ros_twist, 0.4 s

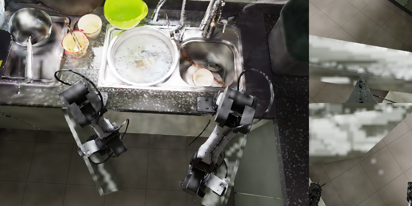R -345 -260 -41, -34 -39 -86, -84 53 9, 94. L -238 271 -82, -40 60 -69, 77 63 9, 0. Camera -349 -32 981, 33 2 -94, 6 -100 0

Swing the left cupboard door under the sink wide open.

right_twist: {linear: {x: -0.001, y: 0.000, z: -0.001}, angular: {x: 0.00, y: 0.00, z: 0.00}}
right_gripper: {position: 0.094}
left_twist: {linear: {x: -0.016, y: 0.055, z: 0.013}, angular: {x: 0.30, y: 0.29, z: -0.15}}
left_gripper: {position: 0.024}
